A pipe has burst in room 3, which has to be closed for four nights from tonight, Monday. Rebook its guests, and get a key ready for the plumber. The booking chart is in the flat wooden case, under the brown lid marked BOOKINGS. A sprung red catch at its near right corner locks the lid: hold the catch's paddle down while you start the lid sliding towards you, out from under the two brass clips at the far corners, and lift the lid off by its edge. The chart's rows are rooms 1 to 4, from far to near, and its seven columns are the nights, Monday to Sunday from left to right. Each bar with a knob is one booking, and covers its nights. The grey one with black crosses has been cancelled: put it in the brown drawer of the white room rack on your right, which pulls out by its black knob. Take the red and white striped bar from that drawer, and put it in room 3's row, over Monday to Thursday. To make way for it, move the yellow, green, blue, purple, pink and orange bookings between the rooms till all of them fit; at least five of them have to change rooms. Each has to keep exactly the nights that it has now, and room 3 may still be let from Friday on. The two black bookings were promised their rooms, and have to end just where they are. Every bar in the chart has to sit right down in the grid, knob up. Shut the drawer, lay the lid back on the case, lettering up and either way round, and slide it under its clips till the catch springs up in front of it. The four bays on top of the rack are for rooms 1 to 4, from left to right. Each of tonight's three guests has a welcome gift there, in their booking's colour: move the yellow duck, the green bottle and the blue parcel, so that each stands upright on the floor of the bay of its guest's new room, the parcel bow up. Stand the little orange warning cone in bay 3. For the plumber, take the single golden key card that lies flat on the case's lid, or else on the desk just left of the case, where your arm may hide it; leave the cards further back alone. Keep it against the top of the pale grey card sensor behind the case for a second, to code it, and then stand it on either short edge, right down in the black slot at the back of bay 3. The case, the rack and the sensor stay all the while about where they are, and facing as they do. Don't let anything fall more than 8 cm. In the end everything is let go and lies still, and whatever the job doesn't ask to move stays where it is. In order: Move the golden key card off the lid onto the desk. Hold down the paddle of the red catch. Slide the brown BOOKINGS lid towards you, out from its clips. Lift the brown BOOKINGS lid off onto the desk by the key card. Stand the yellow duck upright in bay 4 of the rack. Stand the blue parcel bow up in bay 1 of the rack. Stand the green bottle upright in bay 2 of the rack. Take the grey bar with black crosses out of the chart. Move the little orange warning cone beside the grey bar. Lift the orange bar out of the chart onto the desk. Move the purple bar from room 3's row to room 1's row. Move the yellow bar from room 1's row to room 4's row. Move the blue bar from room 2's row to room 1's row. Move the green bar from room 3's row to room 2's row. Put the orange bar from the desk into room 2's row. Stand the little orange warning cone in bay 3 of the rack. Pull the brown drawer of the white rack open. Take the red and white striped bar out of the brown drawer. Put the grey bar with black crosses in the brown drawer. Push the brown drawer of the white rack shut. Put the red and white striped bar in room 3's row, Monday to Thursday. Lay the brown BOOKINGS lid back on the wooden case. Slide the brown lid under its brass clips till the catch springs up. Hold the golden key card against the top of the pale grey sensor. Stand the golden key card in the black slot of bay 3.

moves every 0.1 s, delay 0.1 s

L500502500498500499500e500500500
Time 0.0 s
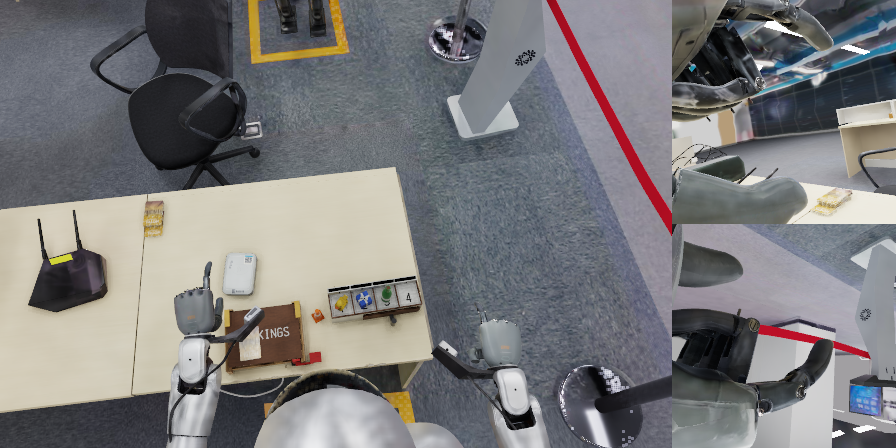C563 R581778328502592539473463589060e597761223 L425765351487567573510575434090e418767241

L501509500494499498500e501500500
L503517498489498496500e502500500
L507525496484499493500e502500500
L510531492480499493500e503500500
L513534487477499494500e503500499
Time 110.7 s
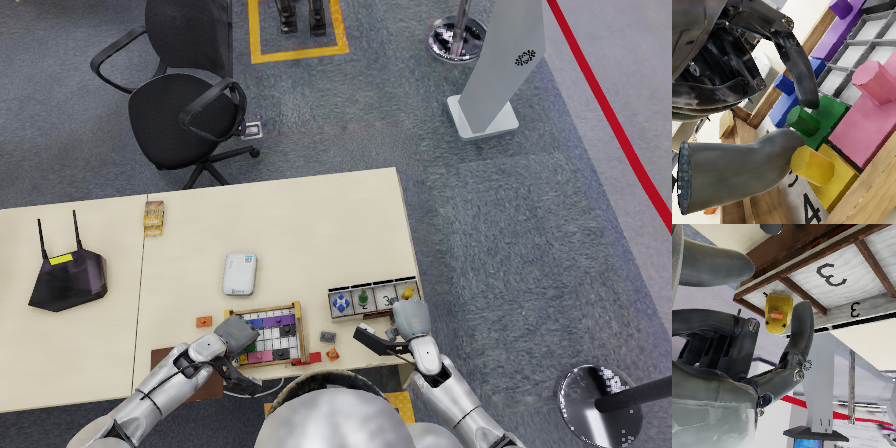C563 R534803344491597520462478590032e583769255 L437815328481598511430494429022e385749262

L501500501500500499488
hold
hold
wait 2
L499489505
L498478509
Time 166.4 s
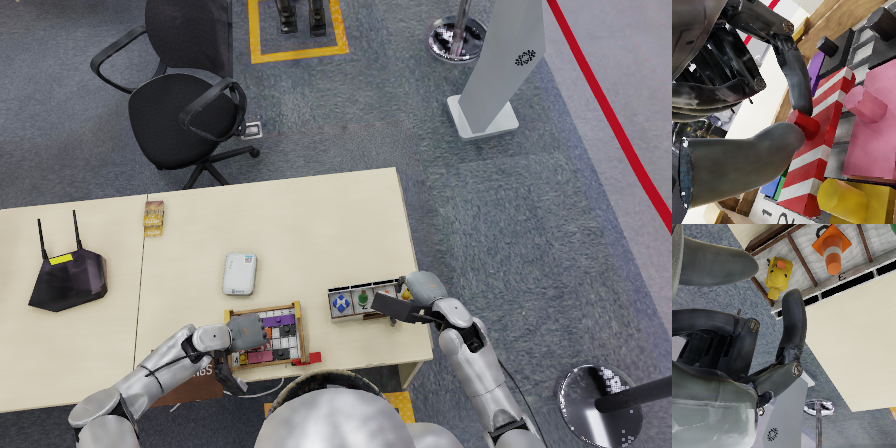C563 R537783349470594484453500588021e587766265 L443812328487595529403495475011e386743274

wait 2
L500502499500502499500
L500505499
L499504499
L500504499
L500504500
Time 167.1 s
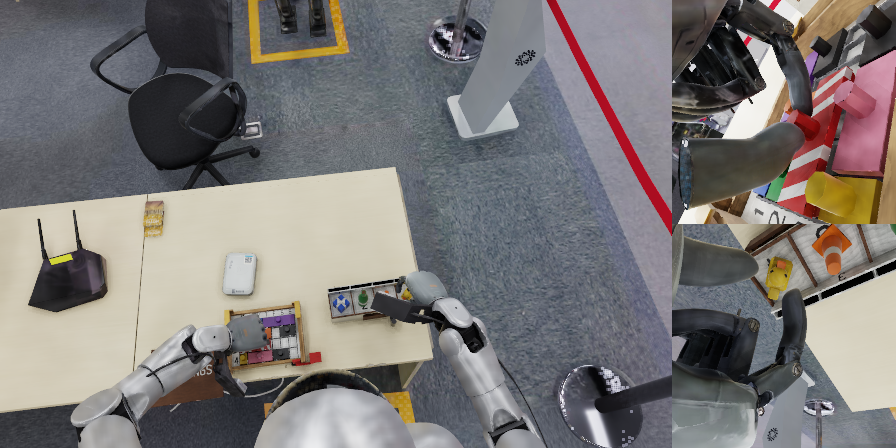C563 R537783349470594484453500588021e587766265 L443814328488595529403495476011e387744274

L501505501
L501506501
L500504500
L499502499
L499502499
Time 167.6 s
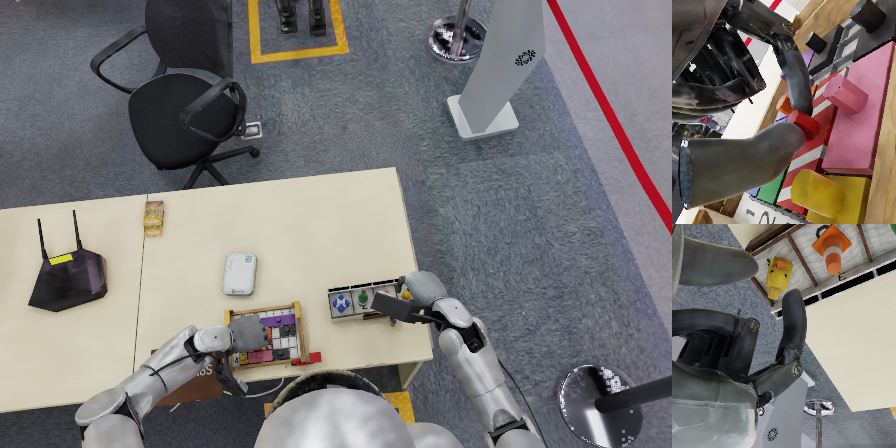C563 R537783349470594484453500588021e587766265 L443815328489595530403496477011e388744275

L499502499
L499502499
L499502499
L499502499
L499502499
L499502499
L499502499
L499502499
L499502499
L499502499
L499502499500500500516
L499502499500500500516
L499501499500500500508
hold
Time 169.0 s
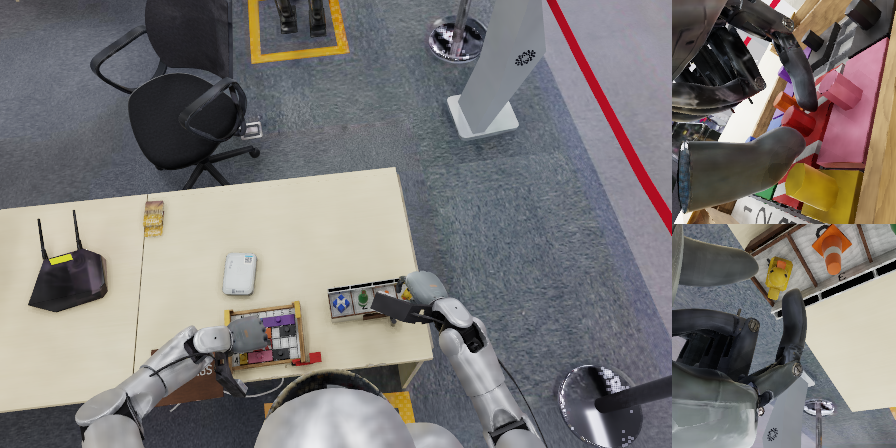C563 R537783349470594484453500588021e587766265 L443816328489595529403496477019e388744274

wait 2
L499495500
L498490499
L494475497501498500500
L490462495501496499500
L488472493503491495500
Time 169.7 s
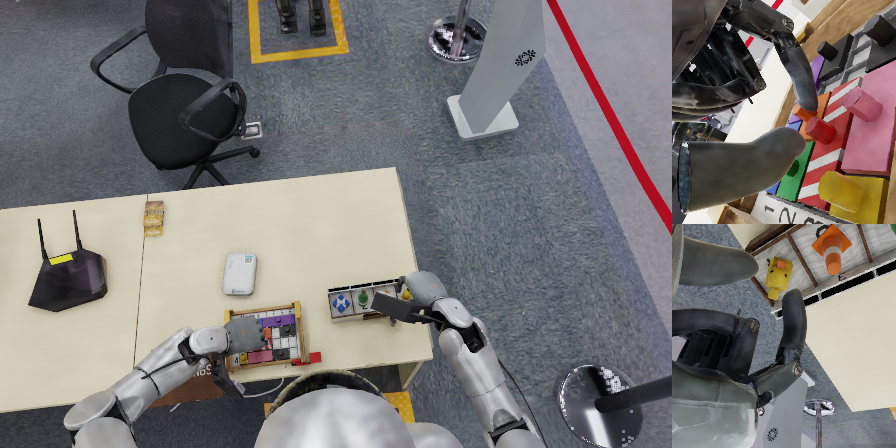C563 R537783349470594484453500588021e587766265 L441809326488595529403496475019e384742272

L487487491504486493500
L485498485503484492511
L483500485504484492511
L482502483503484493513
L482503483503484492510
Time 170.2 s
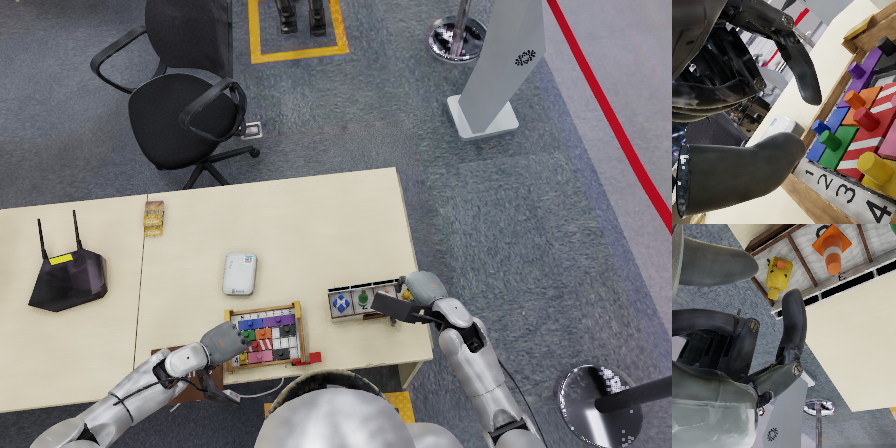C563 R537783349470594484453500588021e587766265 L433803321492594534414511451029e374739259

L482503483503484492513
L481504482503484493510
L482503482503484492513
L482504483503484492510
L482504483503484493507
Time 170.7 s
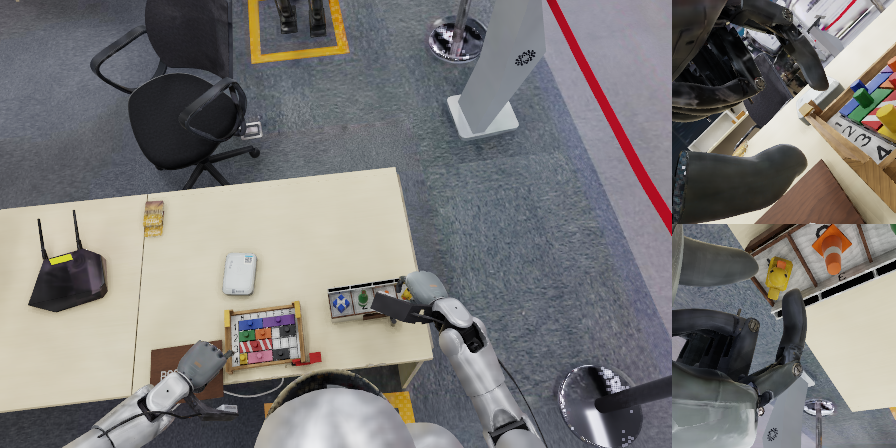C563 R537783349470594484453500588021e587766265 L424804314495592539435527429046e369737246

L481504483503484493505
L481504483503484492500
L481505483503484492500
L481505483503484493500e508507472
L481504484503484493500e511509469
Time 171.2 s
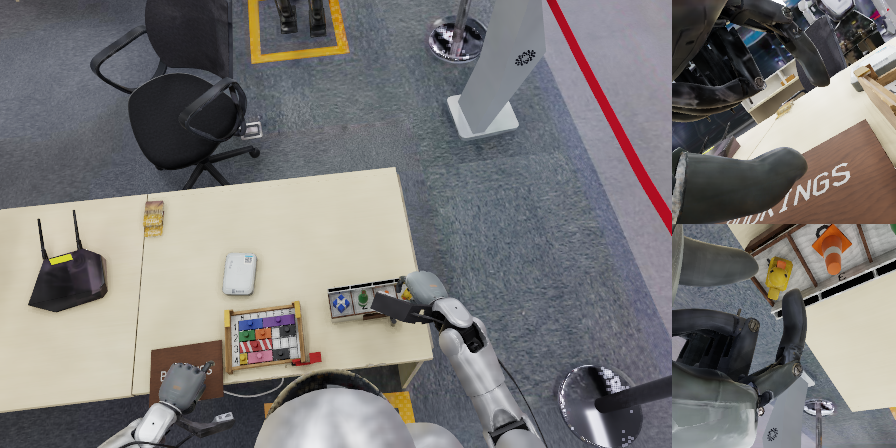C563 R537783349470594484453500588021e587766265 L414805306496589545463540416049e370738235

L481504483503483492500
L481505483503483492500
L482505483503484493500
L482504484502485494500
L487503488502488495500
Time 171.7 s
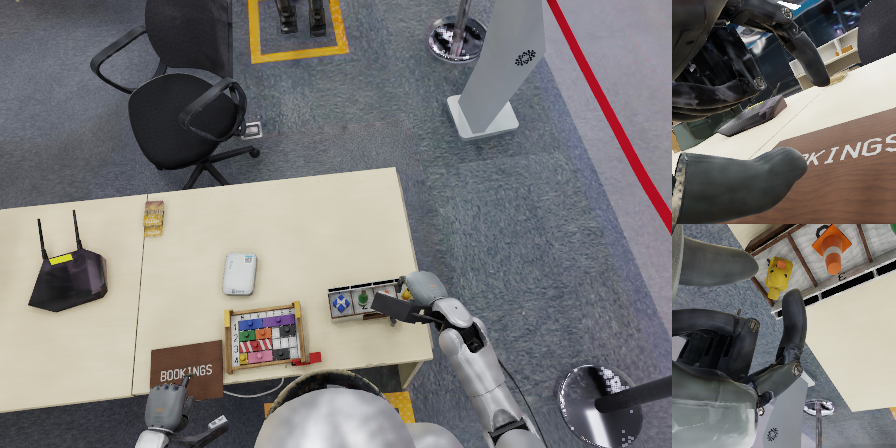C563 R537783349470594484453500588021e587766265 L405807299495587549494549413049e382745216

L491505492502492497500e530512481
L493507495501495498500
L494507497500495498500
L495505498501496499500
L496505497501497499500e520508495
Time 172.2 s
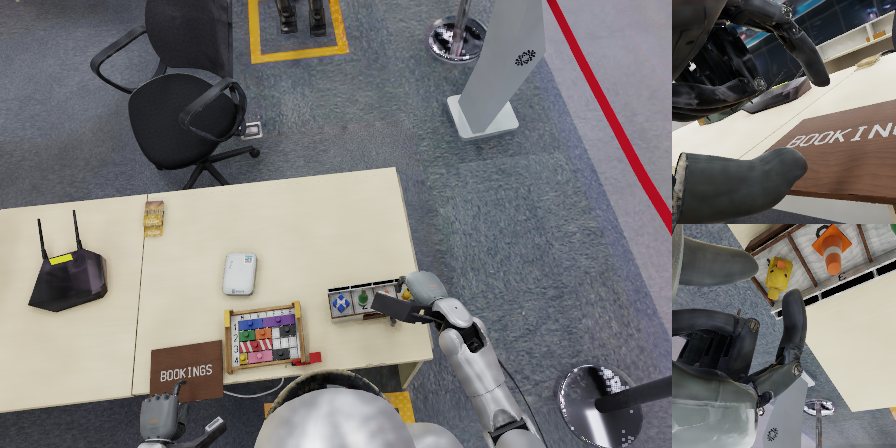C563 R537783349470594484453500588021e587766265 L402809295493586550506551414049e394750208

L495505497500497498500
L495506497500497498500
L497504498e517507498
Le513505498
L498500500
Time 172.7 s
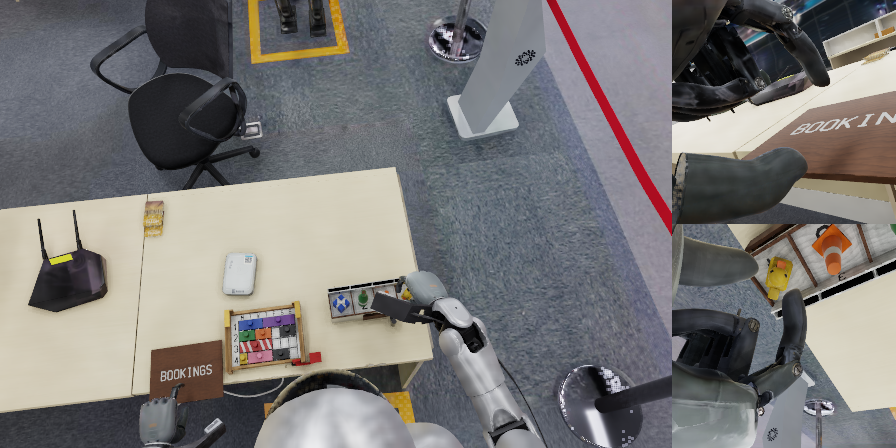C563 R537783349470594484453500588021e587766265 L400812294494586551510551415049e401753206

hold
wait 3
L500509500
L500518500
L500519504e533518514
L498516505e532517516
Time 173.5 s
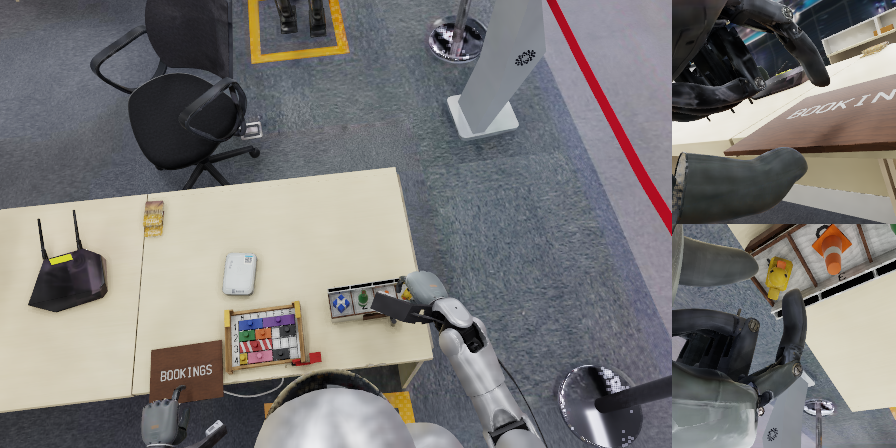C563 R537783349470594484453500588021e587766265 L401817294494586550510551414049e406756208

L497510510
L497504514
L497500516
L497498516
L499493509502499501494
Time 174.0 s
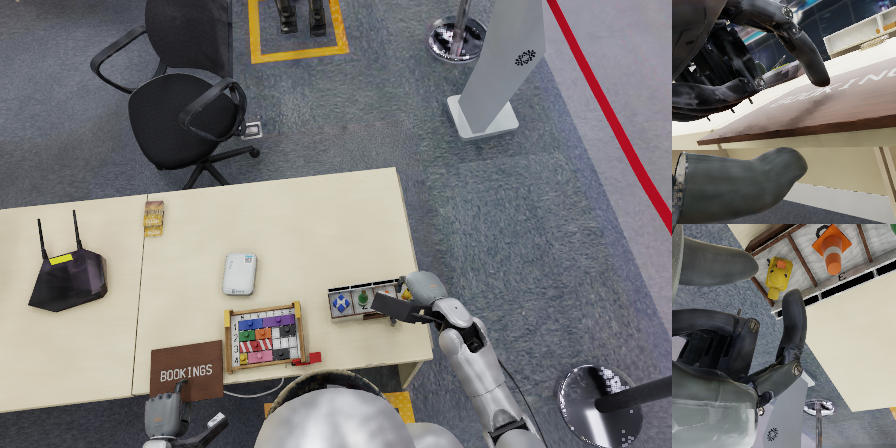C563 R537783349470594484453500588021e587766265 L399820299494586550511551415049e413761214

L500489502503499501494e508500496
L501488498504500500487
L500488499504500500488
L500485500506500501486
L500483501507500502490
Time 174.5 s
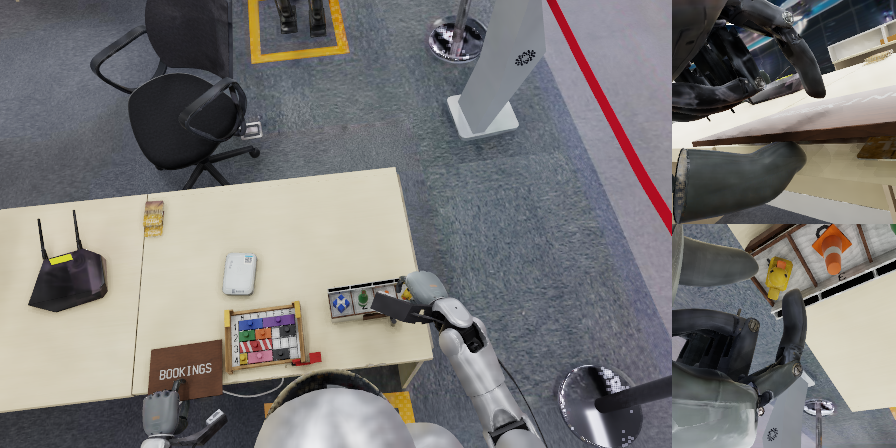C563 R537783349470594484453500588021e587766265 L399815300493583555511556418033e415761213

L499483503507500501488
L499483504508500501491
L499483506508499501492
L498482508508499501500
L497478512506500501500
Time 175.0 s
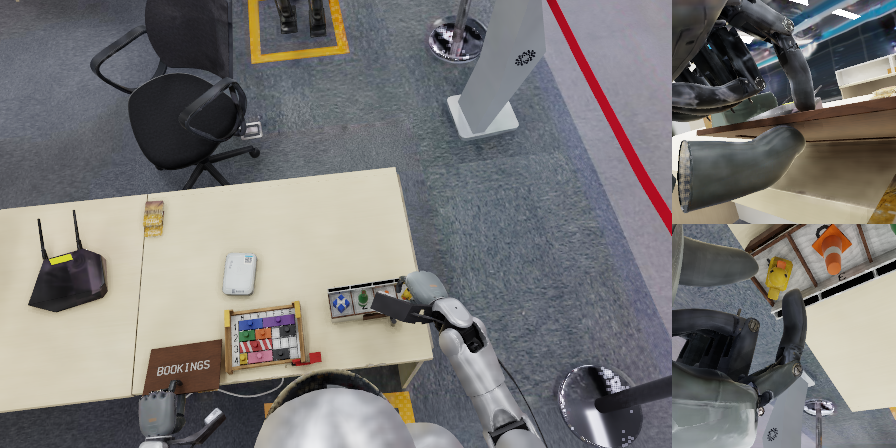C563 R537783349470594484453500588021e587766265 L399807301492575565510566425014e420762213

L497476515504499501500
L498485509502500501488
L500495503501500501488e492498497
Le492498497
hold
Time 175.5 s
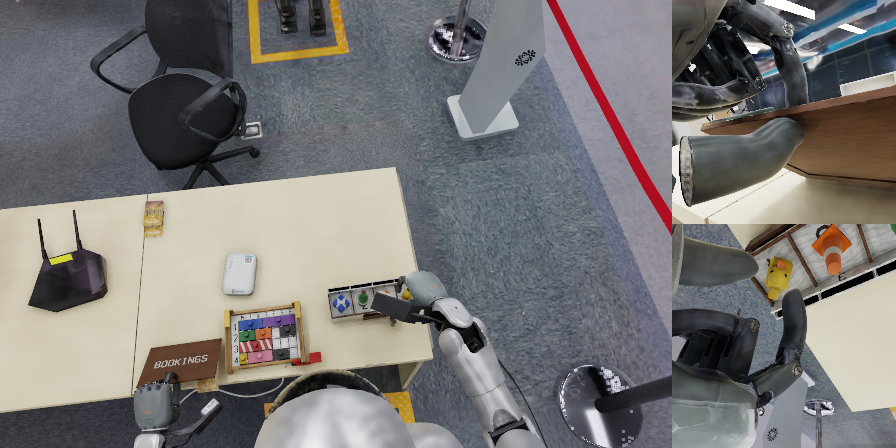C563 R537783349470594484453500588021e587766265 L398800305490572569510569429005e421762213

hold
L501478499
L500455499
L499466499
L500490499
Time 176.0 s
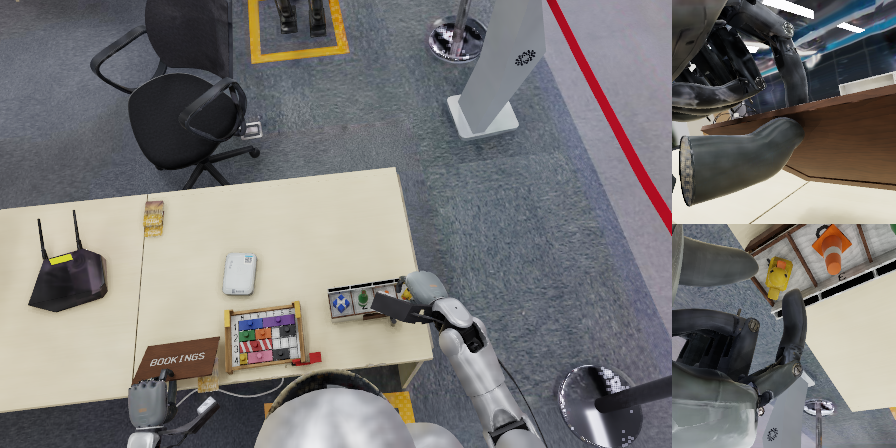C563 R537783349470594484453500588021e587766265 L399791305491573568510569428004e421760208

L499499501
hold
hold
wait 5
L514483502499500500498
L527467505
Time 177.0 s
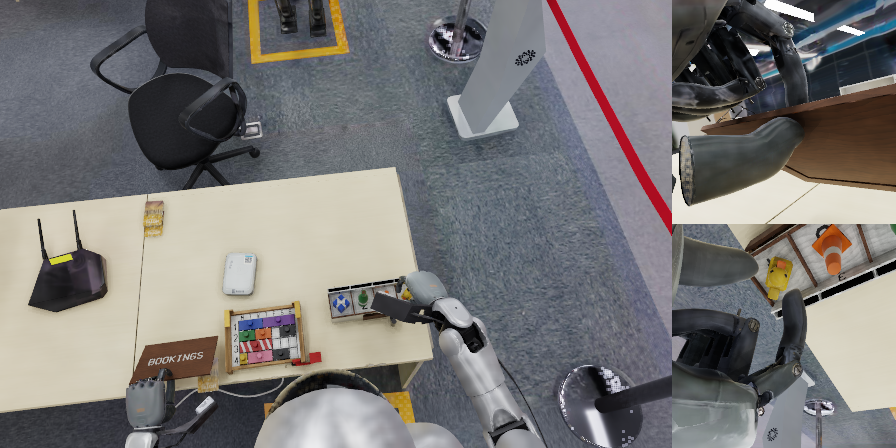C563 R537783349470594484453500588021e587766265 L399788305490572568510569428004e421759207

L534478505498501499498
L535495505e510497494
L536502505498500499498e507497496
L526501503
L526501503498500499498
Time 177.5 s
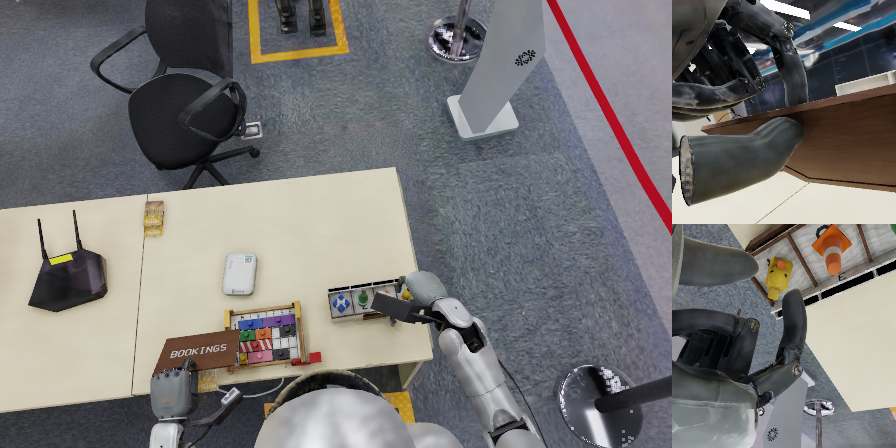C563 R537783349470594484453500588021e587766265 L415781308490574566510567426004e427757204

L531501505497500500498
L536501506497500499498e500500499
L525500504e487500498
L527501503498502500498
L532502505
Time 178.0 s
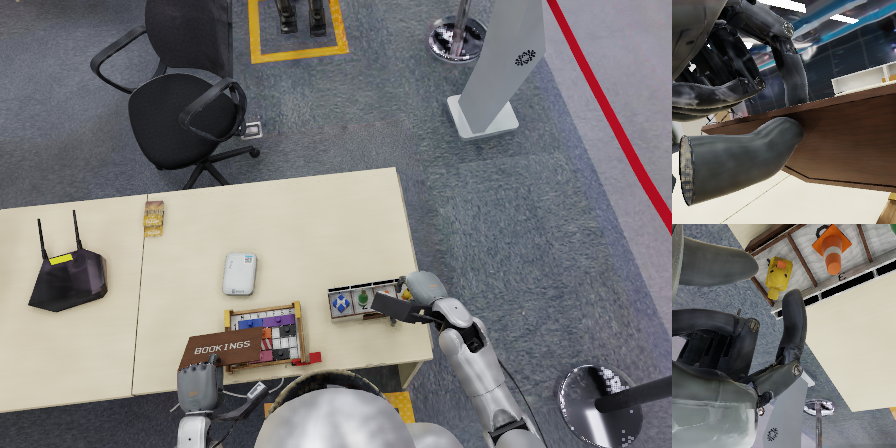C563 R537783349470594484453500588021e587766265 L430782311490577563510564424004e428758204

L533500506498500499499e484504507
L525501504e468505508
L522502503
L519504503499502500499
L516505503
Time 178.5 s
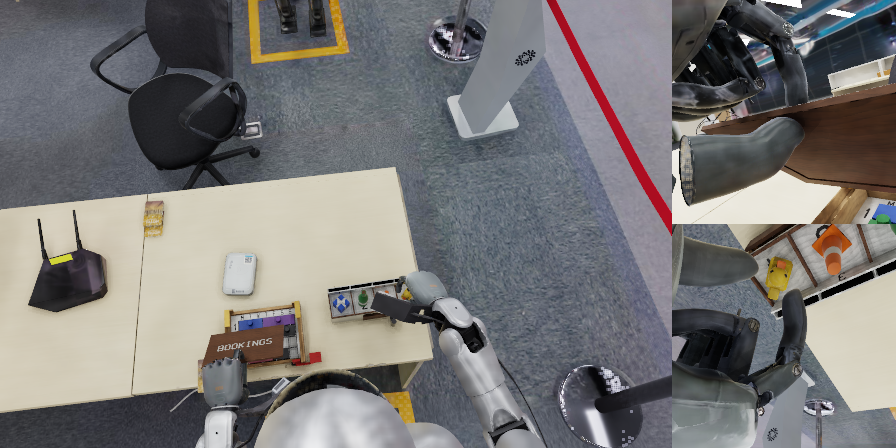C563 R537783349470594484453500588021e587766265 L443782313491579561511562422004e422759208

L512504502499500500499
L510503502
L509503502499501501499
L507503501
L506503501
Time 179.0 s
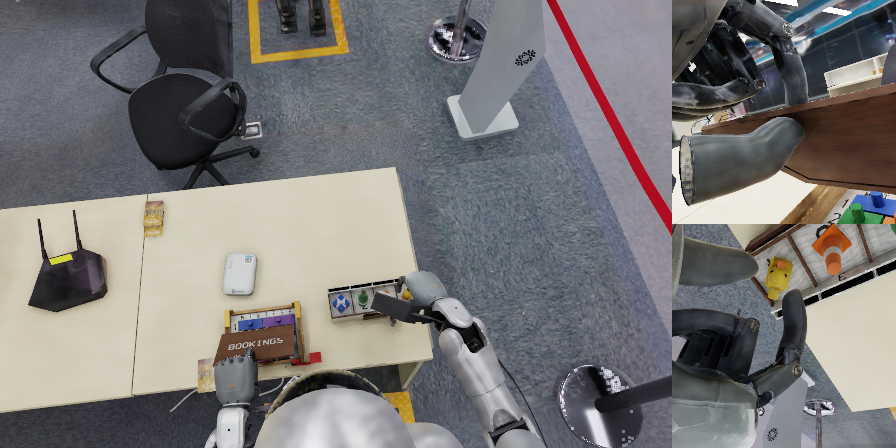C563 R537783349470594484453500588021e587766265 L448784314491579560511561421004e418761212

L506503501
L506502501
L505501501499500500499
L502501500
hold
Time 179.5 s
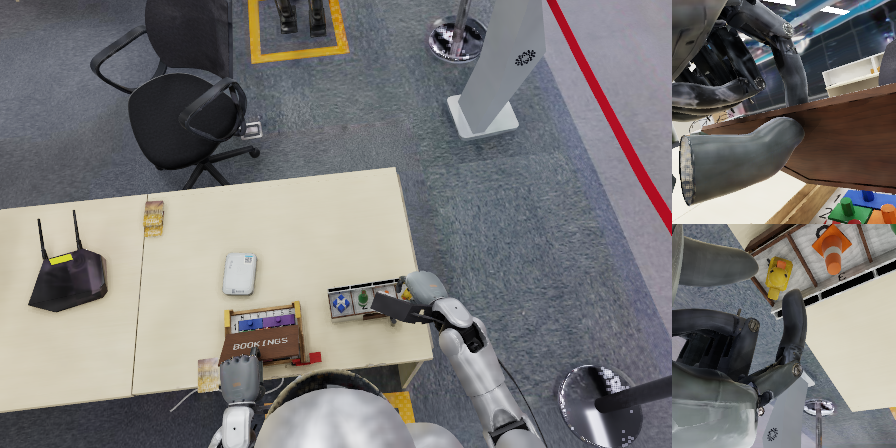C563 R537783349470594484453500588021e587766265 L451785314491580559510560421004e417762214

hold
hold
L500503500
L500506501
L500508501
L500508501
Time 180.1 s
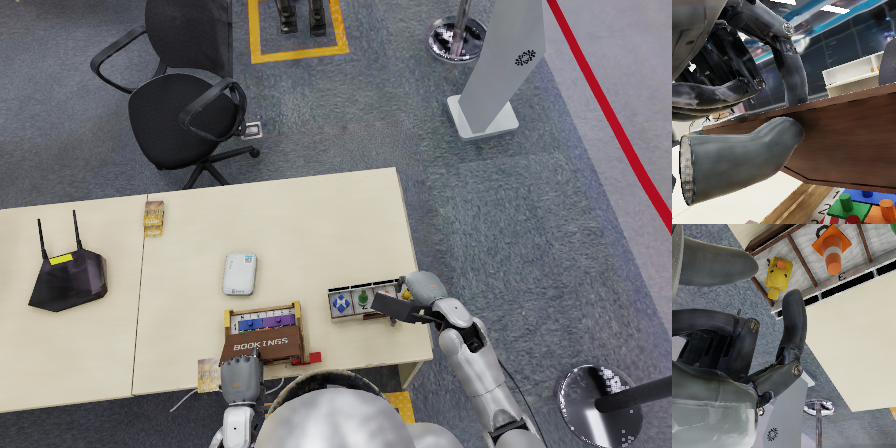C563 R537783349470594484453500588021e587766265 L451786314491580559511560421004e417762215

L499506503500504500514
L498503506500507499508
L498511495500505500500e500498496
L500520483e508497487
L502529478498500500508
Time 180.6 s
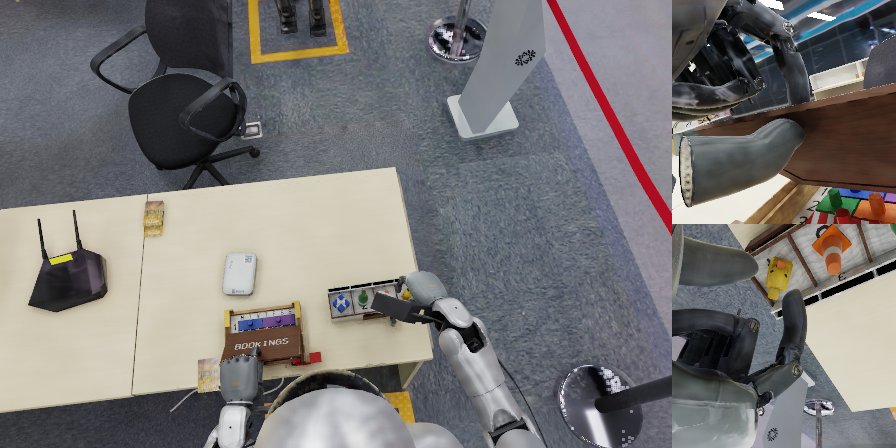C563 R537783349470594484453500588021e587766265 L451790314496579561506561421007e415762215

L502530481499500500508
L503531485498500501510
L502531488497500501508
L501524493496500500511
L501518497495500500509
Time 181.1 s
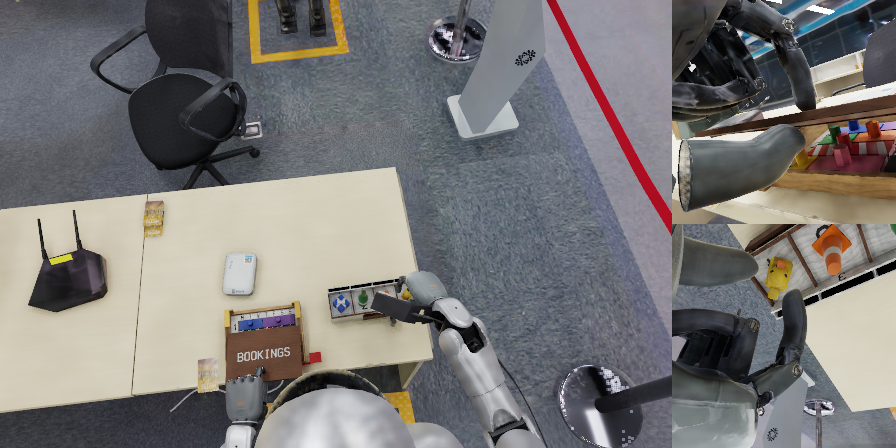C563 R537783349470594484453500588021e587766265 L451804306495581558506558419017e419762213

L501514501495500500517e507502503
L501513503495500499514
L499512504496500499520
L499511504497501500516
L500507497499500501508
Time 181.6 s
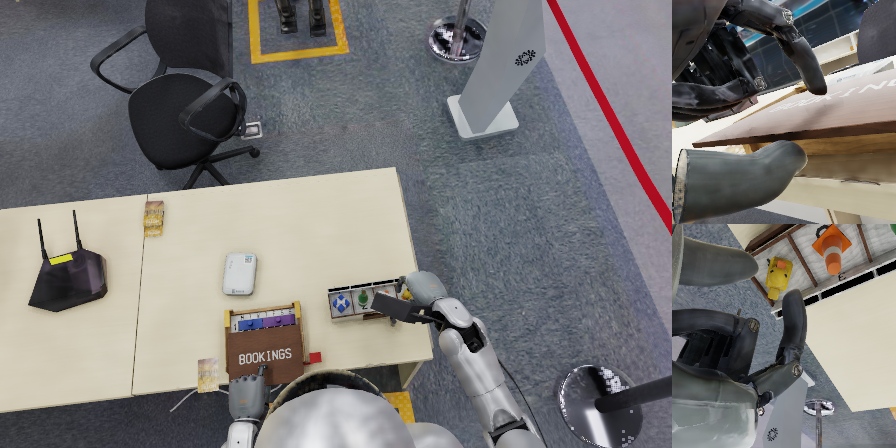C563 R537783349470594484453500588021e587766265 L452811307497585552507552415042e420762215

L501504490
L501503490
L501498492
L501492493
L501490496
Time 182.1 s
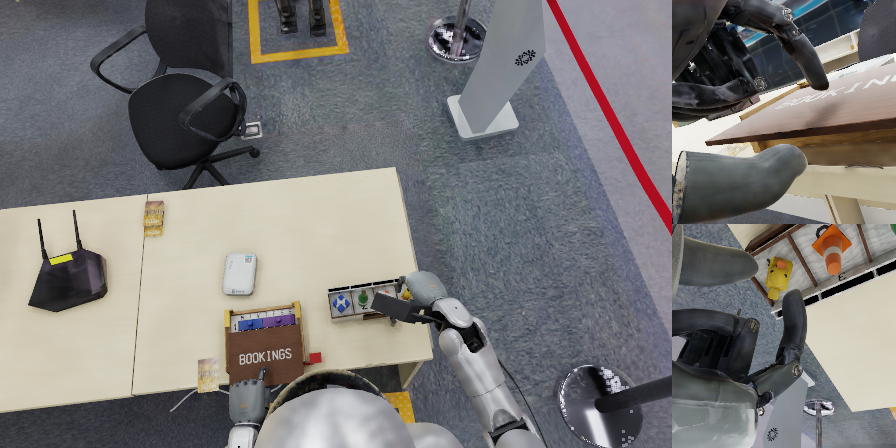C563 R537783349470594484453500588021e587766265 L452811304496585552507552415045e421762214

L500490499
L500494499
hold
L500502499
hold
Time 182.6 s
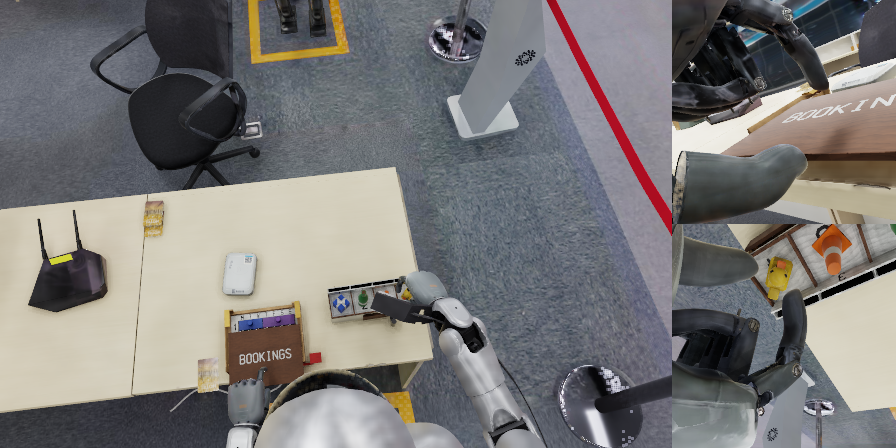C563 R537783349470594484453500588021e587766265 L452808303496586552506552415045e420761212

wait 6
L507500502500497500500
L514501504500494500500
L511500509500496499500
L503499514
L497500519e507504509
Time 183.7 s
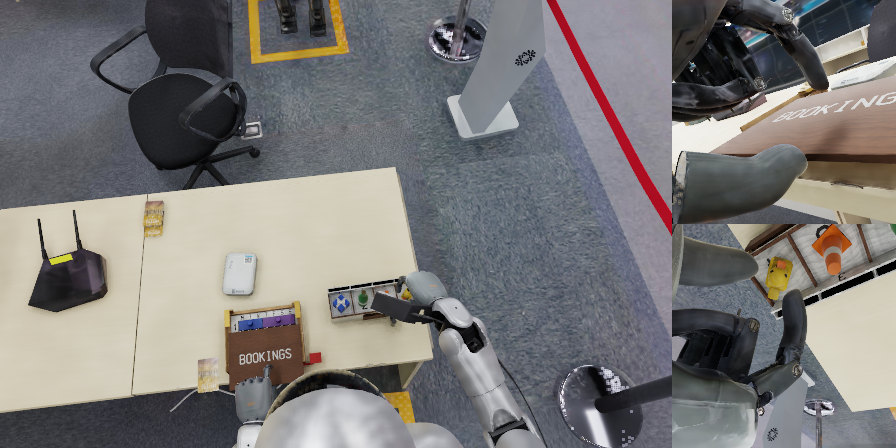C563 R537783349470594484453500588021e587766265 L456808306493586551511551415045e422763215

L497499521e509504511
L497499514
L498499512
L498500512
L498499513
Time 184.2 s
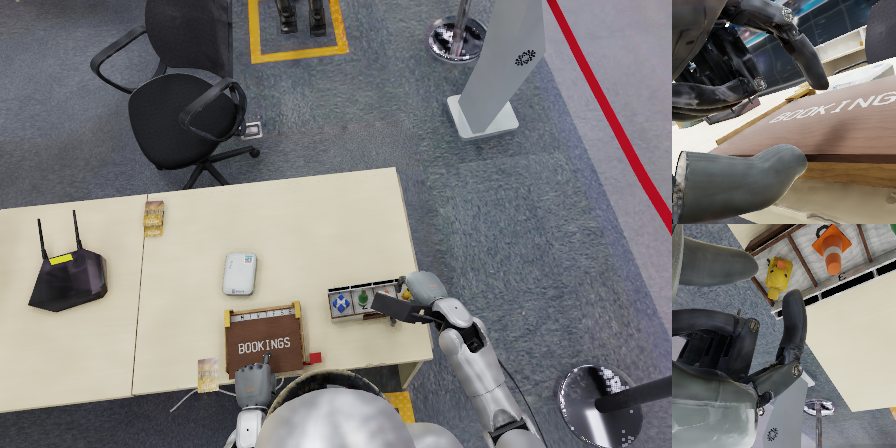C563 R537783349470594484453500588021e587766265 L455808313493586551511551415045e424764220

L498500510
L498499508
L499500507
L499500506
L499499506
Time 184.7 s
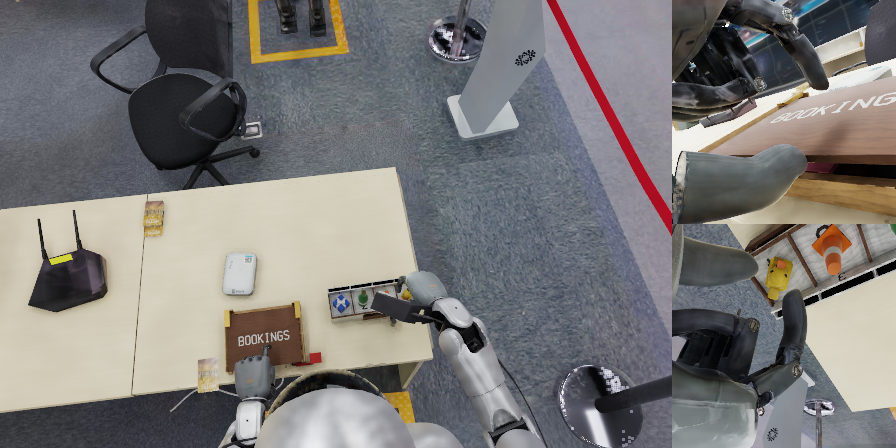C563 R537783349470594484453500588021e587766265 L454808318493586551511552415045e424765223

L499499506
L499500506
L499500504
hold
hold
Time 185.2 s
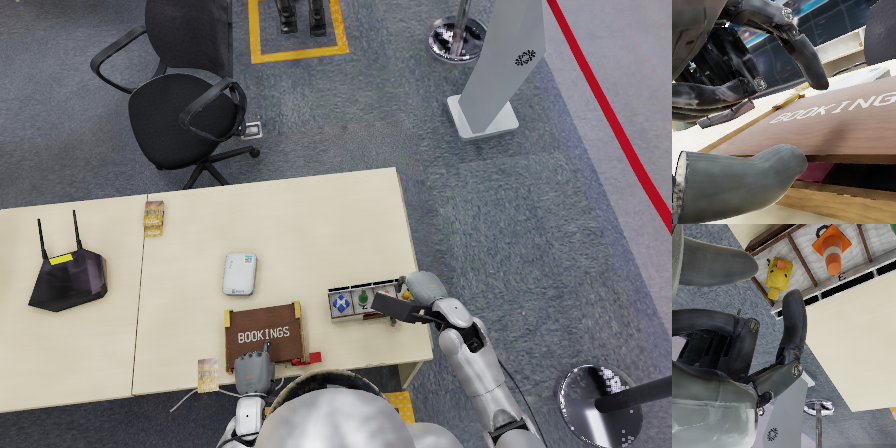C563 R537783349470594484453500588021e587766265 L454808320493586551511552415045e424765224

hold
L500493497
L501487493
L486490492495500499493
L471495493489500498493
L470495496491500499500
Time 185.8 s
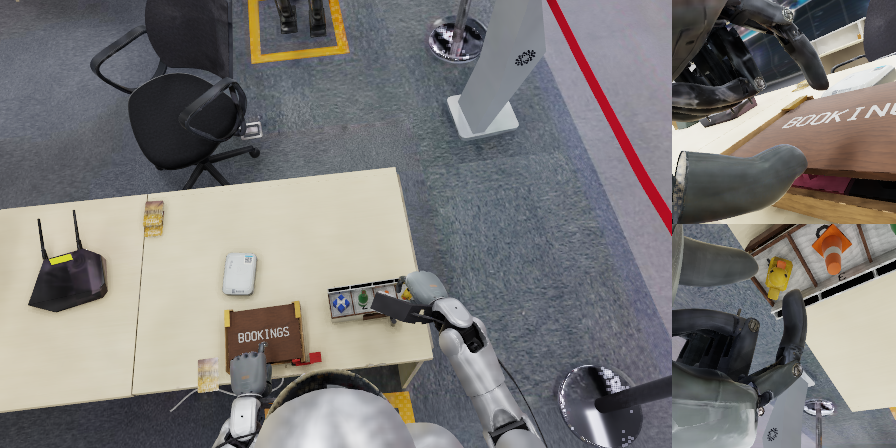C563 R537783349470594484453500588021e587766265 L450805318494589546512546412044e421764221

L471497496491500499487
L467500495489500499487
L467499496490500499495
L467499496489499499500
L465499496488499499500
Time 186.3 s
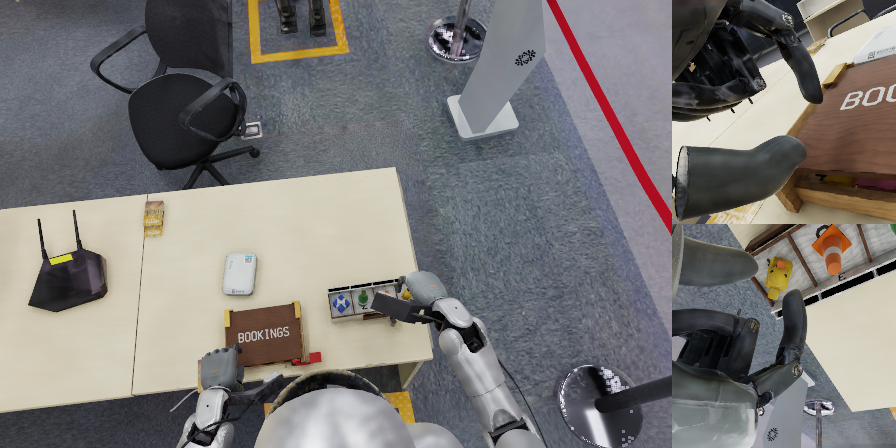C563 R537783349470594484453500588021e587766265 L434805316497596527513527405030e410762219

L467499496490500499500e487496499
L467500497490500499500e488496501
L468502496489499499500
L472500498491500499500
L483499499495500499500
